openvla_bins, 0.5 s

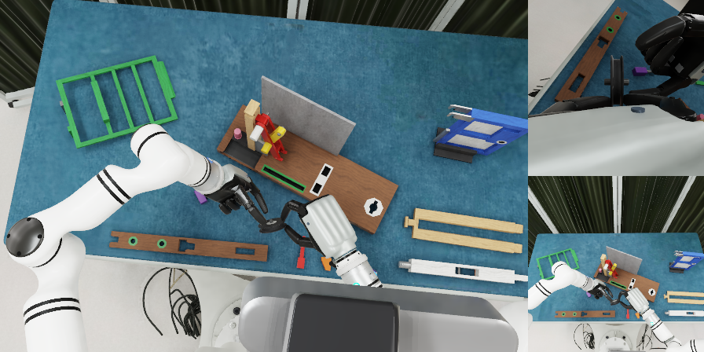R 40 93 970, -81 9 58, -24 -95 -19, 11, tips -9 84 130, -7 120 136, -15 90 84, -33 89 79, -52 94 76. L -3 77 969, 69 72 11, 5 -20 98, 70, tips -7 49 137, -7 137 145, 6 84 87, 23 85 82, 42 91 79. Camera 1118, 0 -21 -98

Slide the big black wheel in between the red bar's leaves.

128 127 127 129 127 129 0 128 128 128 128 128 128 128 128 128 128 128 128 128 128 128 126 125 128 129 128 128 192 128 128 128 128 128 128 128 128 128 128 128 128 128 128 128
